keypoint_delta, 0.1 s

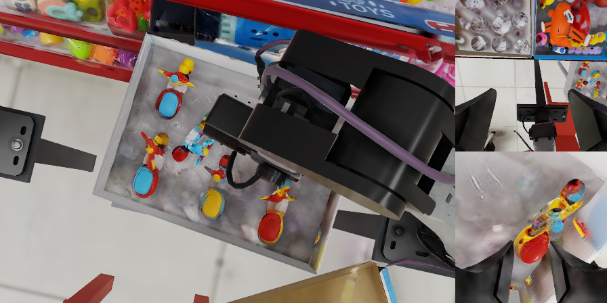R 146 896 53, 23 95 22, 94 -28 20, 42. L -286 410 351, 9 89 44, 98 -1 -19, 87. Camera 948, 4 100 7, 100 -4 0

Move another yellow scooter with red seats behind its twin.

R492503504529489512449514496 L500500500
